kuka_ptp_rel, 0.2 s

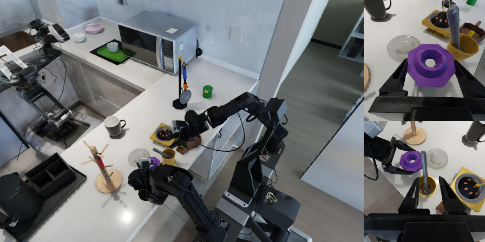R joints 52 131 -105 6 -7 3, 373 131 168, 58 58 -57, 71 -71 -1, 37. L joints 6 120 -35 -55 -53 21, 405 242 82, 58 -74 -35, -76 -64 8, 85. Camera -49 611 996, 41 -55 -73, -80 -60 1

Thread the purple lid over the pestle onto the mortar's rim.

R: PTP_REL {A1 0.21, A2 -1.43, A3 2.11, A4 -0.86, A5 -0.17, A6 0.11}
R: GRIP(37.7)
L: GRIP(44.5)
